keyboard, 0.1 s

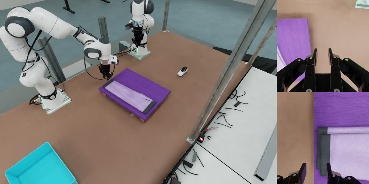R -265 859 966, -11 99 9, 77 15 -62, 39. L -2 704 1215, 0 100 0, 64 0 77, 30. Camera 1018, 0 73 68, 100 0 0

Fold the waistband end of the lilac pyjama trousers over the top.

R> f2 s1
